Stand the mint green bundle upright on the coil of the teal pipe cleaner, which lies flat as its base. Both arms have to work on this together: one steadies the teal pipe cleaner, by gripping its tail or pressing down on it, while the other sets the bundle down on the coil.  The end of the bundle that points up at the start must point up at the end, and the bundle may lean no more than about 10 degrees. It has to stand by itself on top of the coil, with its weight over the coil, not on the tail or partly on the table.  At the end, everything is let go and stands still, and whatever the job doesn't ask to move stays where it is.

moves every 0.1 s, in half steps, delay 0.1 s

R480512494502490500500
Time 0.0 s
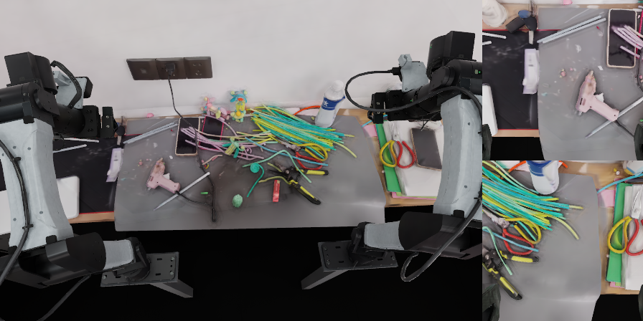C560 R592639362498589546600499505098 L413637350496586550600501507098

R463524487502480502500
R441530481506470502495
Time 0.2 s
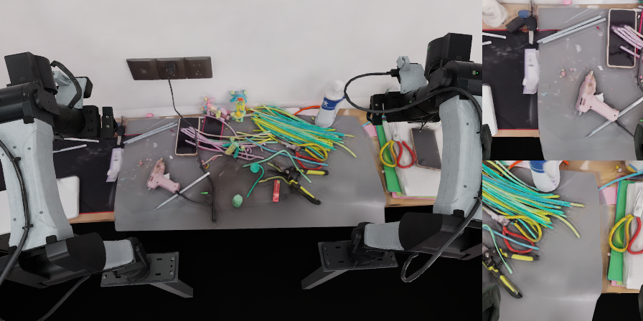C560 R590641361497590544600500507098 L413637350496586550600501507098

R428528478510464505495
R432522478510466505500
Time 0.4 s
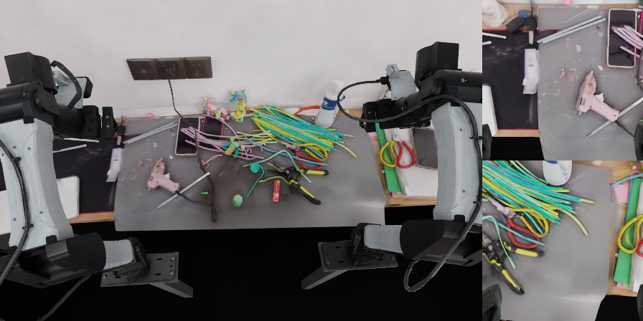C560 R586645360494590544599500514095 L413637350496586550600501507098

R432524478509464507500
R427528480509462507500
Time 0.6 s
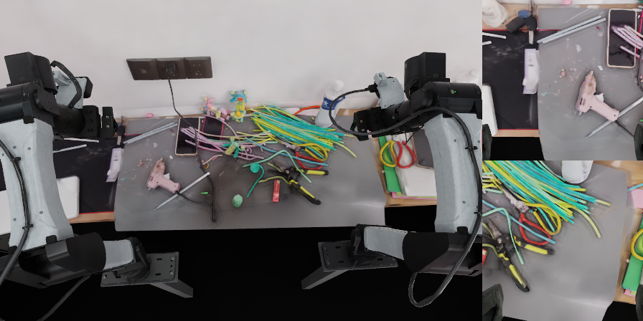C560 R581648358489589544597501523094 L413637350496586550600501507098

R432526478507464507500
R430526478507464507493
